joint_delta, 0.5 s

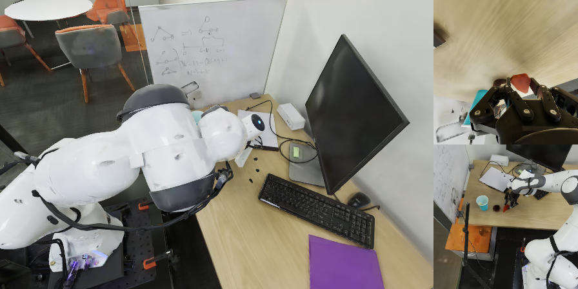R joints -31 52 49 -116 -15 137 -112, 474 258 44, -33 39 -86, -73 -69 -3, 49. Camera 265 -341 821, 24 62 -74, 95 -31 4

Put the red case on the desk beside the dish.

R525527473526482501498461
